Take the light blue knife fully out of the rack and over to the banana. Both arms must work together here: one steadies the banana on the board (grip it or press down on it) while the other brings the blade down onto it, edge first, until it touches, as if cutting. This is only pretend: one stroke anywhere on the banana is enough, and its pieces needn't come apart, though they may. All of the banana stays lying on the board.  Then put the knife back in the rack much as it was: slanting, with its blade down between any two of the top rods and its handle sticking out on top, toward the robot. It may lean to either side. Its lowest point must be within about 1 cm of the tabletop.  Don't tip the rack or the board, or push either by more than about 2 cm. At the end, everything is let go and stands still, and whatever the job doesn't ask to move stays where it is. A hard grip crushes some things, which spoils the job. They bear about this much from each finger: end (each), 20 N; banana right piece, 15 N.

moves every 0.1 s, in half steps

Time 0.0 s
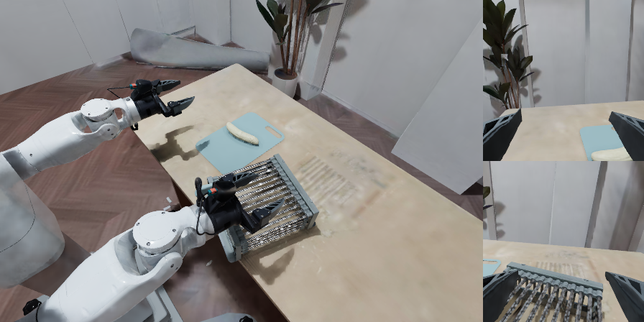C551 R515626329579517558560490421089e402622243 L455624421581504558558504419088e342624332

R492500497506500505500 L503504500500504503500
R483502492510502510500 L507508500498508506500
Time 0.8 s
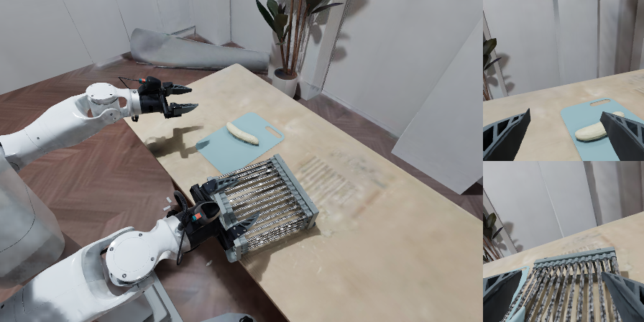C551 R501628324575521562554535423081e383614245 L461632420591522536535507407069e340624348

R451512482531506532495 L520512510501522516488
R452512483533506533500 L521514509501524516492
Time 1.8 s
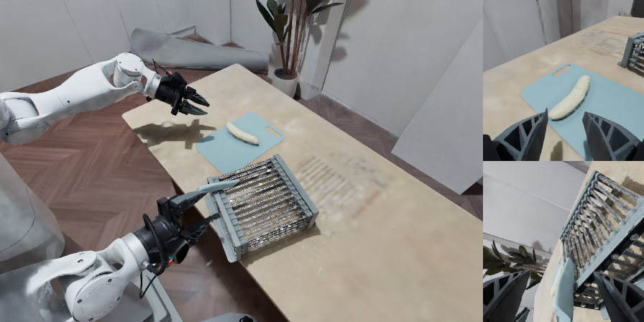C551 R478633323567522571509592463064e366599243 L470644420586550492488505401033e349615379

R455520516531504532495 L519506517501522516489
R455520519531504532500e493482482 L520506520499522514492
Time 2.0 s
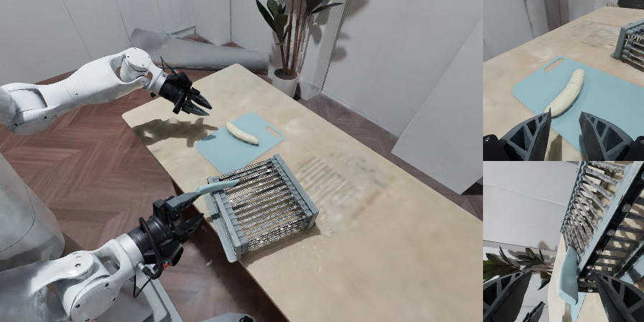C551 R473635325566521572497597474061e364597243 L472646420582556484479503402026e354612385

R461518518528504529500e504490468 L519502517500520513491
R464518518522500524500 L518498519501516511494
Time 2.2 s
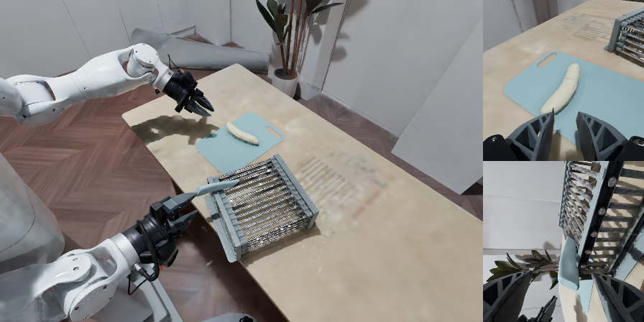C551 R470636327565520573488598484061e364596241 L473648421577560478472500404020e358609389

R475514513515500517500 L515494514501510506495
R484508508511502511500 L511494511500506503500
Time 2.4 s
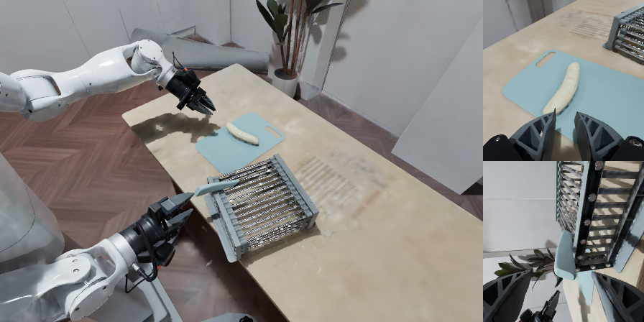C551 R468637328564520574483598489061e364595240 L474648422575561475469500405018e361607391

R492504504506502505500e510502480 L506498505
R496502502e513504477 L506496502
